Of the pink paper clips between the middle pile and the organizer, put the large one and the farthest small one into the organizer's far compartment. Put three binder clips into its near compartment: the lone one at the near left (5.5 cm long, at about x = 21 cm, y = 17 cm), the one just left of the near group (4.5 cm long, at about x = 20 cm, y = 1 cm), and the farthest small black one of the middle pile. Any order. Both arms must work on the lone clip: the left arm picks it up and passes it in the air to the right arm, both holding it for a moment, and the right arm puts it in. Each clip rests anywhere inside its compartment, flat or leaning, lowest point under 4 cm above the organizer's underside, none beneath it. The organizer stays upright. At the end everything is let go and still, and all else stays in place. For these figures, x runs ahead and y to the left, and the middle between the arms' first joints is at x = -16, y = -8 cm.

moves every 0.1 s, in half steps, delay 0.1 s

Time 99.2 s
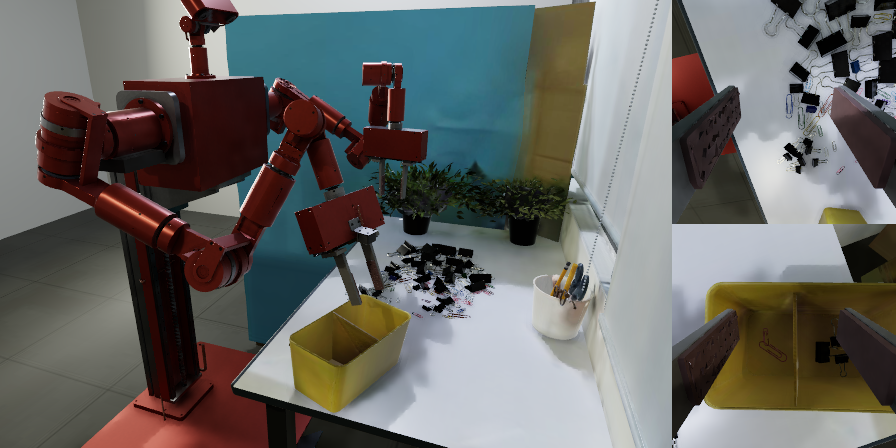C520 R515594423532591474436501424061e456577422 L538584541500600500585500447054e529554587

hold
hold
hold
hold
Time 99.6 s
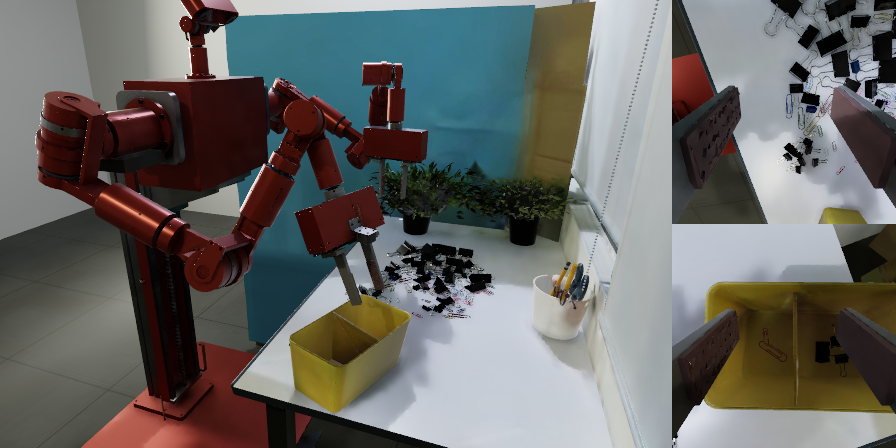C520 R515594423532591474436501423061e456577422 L538584541500600500585500447054e529554587

hold
hold
hold
hold
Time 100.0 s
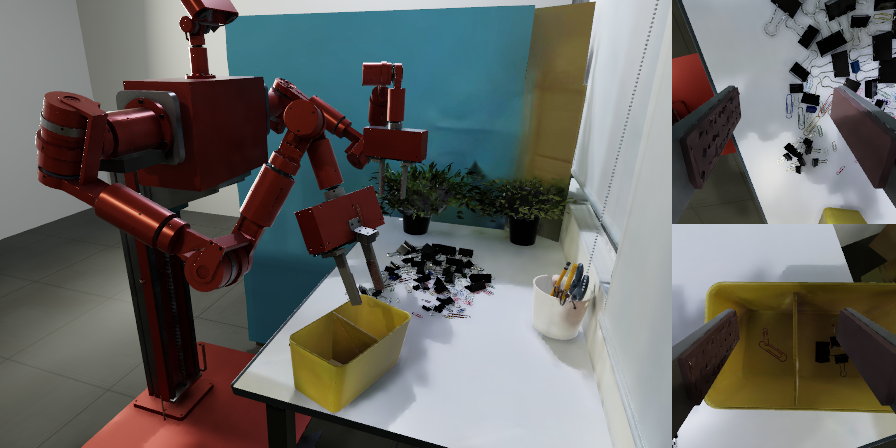C520 R515594423532591474436501423061e456577422 L538584541500600500585500447054e529554587

done
